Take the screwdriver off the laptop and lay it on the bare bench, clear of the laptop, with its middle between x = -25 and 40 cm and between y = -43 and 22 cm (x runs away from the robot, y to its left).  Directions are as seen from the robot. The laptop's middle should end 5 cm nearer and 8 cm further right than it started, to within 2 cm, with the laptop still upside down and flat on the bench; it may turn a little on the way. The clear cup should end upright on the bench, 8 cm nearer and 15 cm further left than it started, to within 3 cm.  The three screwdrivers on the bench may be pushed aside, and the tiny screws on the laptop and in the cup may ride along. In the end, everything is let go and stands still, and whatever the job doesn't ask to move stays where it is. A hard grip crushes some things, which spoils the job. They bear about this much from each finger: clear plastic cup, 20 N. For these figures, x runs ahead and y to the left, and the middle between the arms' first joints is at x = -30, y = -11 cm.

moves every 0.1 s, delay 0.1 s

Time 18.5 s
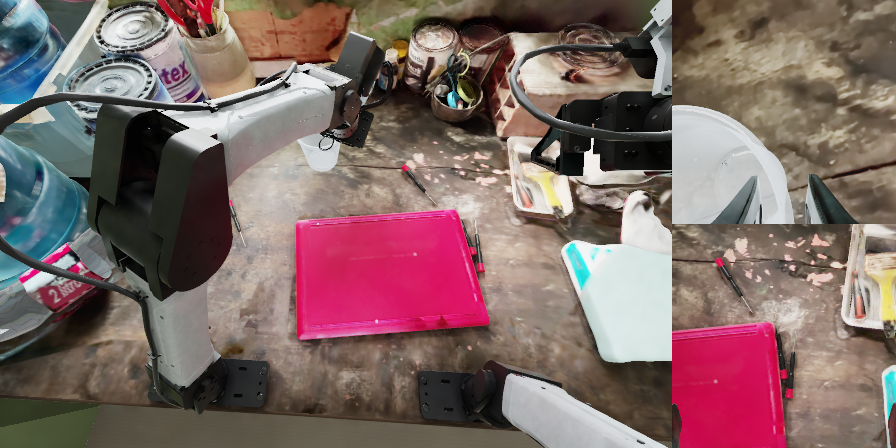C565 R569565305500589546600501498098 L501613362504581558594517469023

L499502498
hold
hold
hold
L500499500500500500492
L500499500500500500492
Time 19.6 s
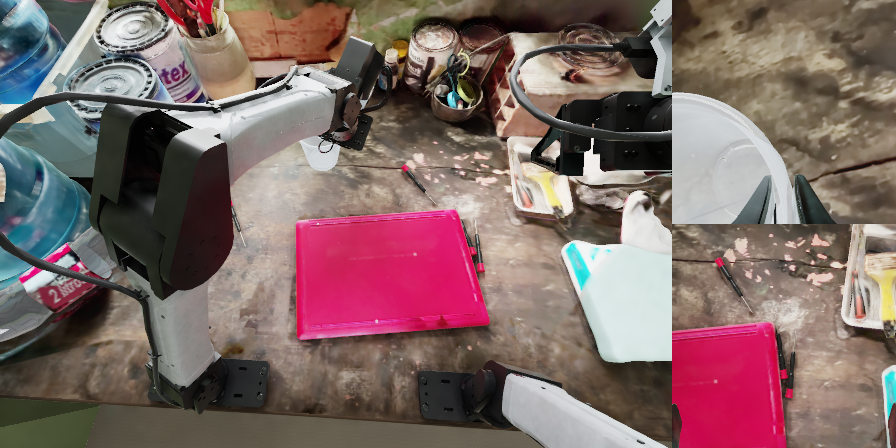C565 R569565305500589546600501498098 L500615361504582557593518469011

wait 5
L500489500
L499480499
L484473494
L472467491503500498500
L454468482504501497500
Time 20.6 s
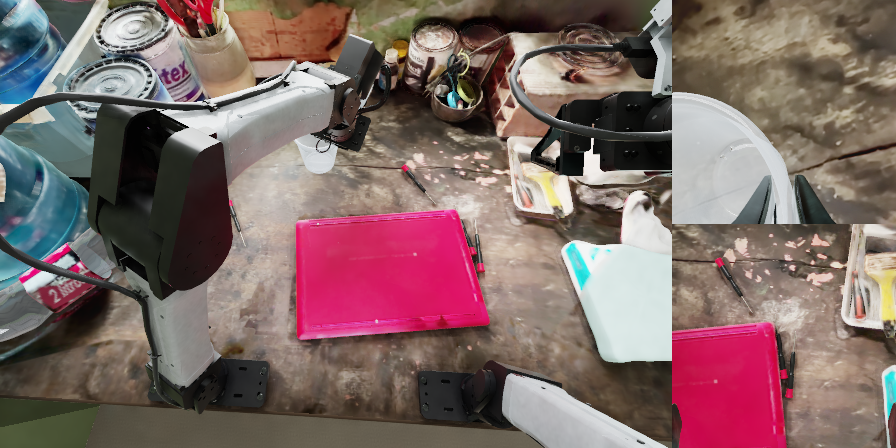C565 R569565305500589546600501498098 L497614359501584554593519468011

L446472476504501497500
L445480474504502497500
L447486473503503497500
L452491474503504497500
L458492476503505497500
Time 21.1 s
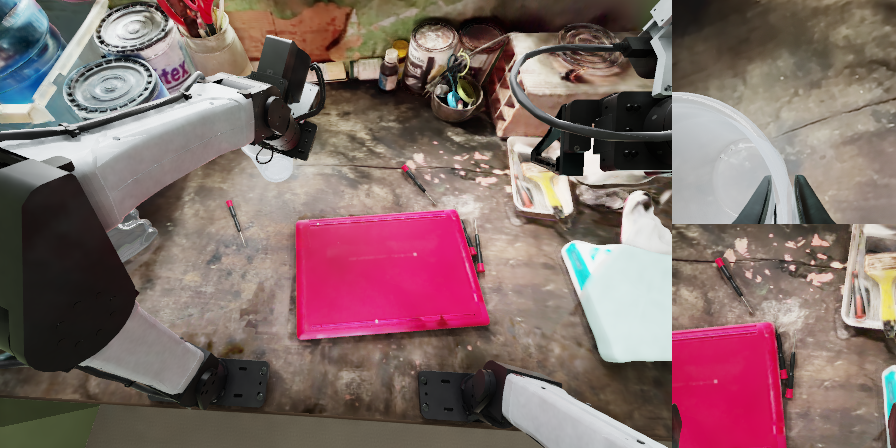C565 R569565305500589546600501498098 L472609349499584555594519472011

L473502483503505497500
L486511489503505497500
L498514494503505498500
L502512495502504498500
L504501499503503498500
